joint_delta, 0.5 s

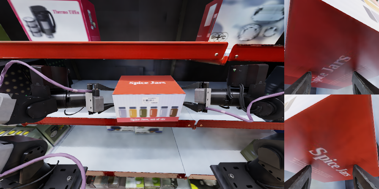R joints 15 51 10 23 -51 -79, 208 -121 498, 38 90 -20, 46 0 89, 49. L joints -11 50 9 22 55 80, 204 129 494, 37 -91 -19, -47 -1 -88, 49. Camera -94 29 691, 85 -1 -53, -1 -100 1

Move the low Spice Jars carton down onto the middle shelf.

R505806579794431489501 L530815592743609561501
